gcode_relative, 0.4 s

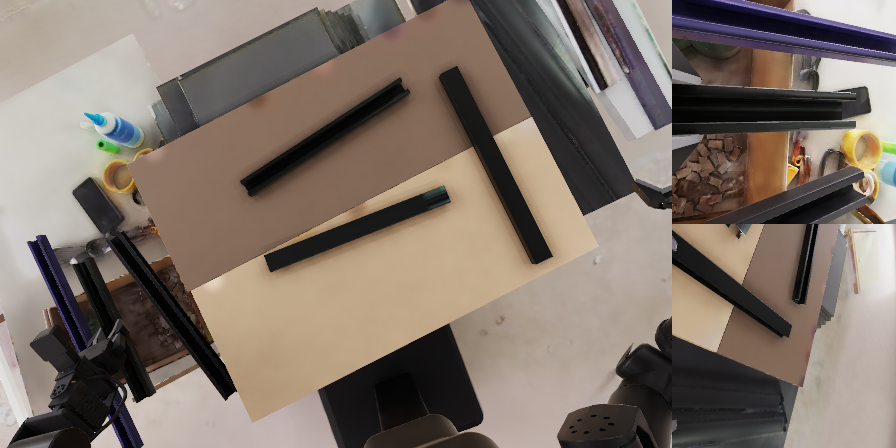R 360 -534 217, 71 41 -58, 50 -87 0, 107. L 392 522 0, 49 6 -87, 11 -99 0, 37. Camera 396 -24 919, 5 1 -100, -35 -94 -3

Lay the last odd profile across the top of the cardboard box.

T2 G91 G1 X-0.3 Y-0.5 Z-5.3 A0.0 B0.0 C0.0 S0.0
